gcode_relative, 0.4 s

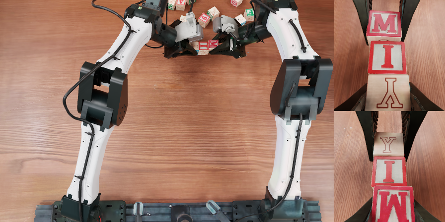R 488 -113 74, 0 79 -61, 100 -1 -2, 29. L 483 -50 70, -4 -77 -64, -100 0 6, 29. Camera 28 30 877, 30 0 -95, 0 -100 0

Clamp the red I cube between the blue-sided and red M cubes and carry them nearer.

T1 G91 G1 X-15.2 Y1.1 Z5.9 A0.1 B0.1 C-0.1 S17.8
T2 G91 G1 X-15.6 Y-2.6 Z5.3 A-0.1 B-0.1 C0.0 S18.1
